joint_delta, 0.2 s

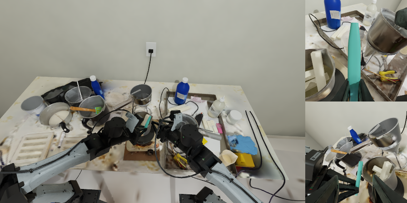R joints 39 56 49 -4 -5 28, 271 -72 319, 70 69 -20, 54 -69 -48, 47. L joints -47 75 56 -7 5 -9, 277 -6 246, 56 -71 -43, -72 -67 18, 14. Camera -65 -50 869, 64 1 -77, 4 -100 2

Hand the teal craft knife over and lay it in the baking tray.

R511510494527509513499 L499488501532473501486
